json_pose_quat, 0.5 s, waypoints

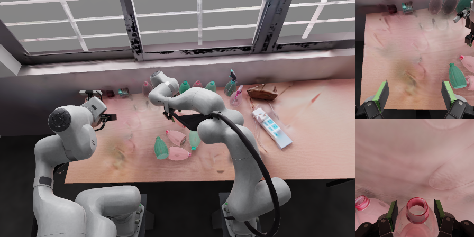R 548 26 56, -32 -33 -89, 69 -72 2, 64. L 352 358 418, 51 0 -86, 1 -100 0, 87. Camera -107 8 1219, 49 1 -87, -1 -100 -2
{"right": {"position": [0.548, 0.026, 0.056], "rotation": [0.095, 0.903, 0.360, -0.215], "gripper": 0.064}, "left": {"position": [0.352, 0.358, 0.418], "rotation": [0.000, -0.964, -0.005, -0.266], "gripper": 0.087}}

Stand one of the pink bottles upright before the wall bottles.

{"right": {"position": [0.557, 0.027, 0.118], "rotation": [0.086, 0.905, 0.354, -0.218], "gripper": 0.024}}
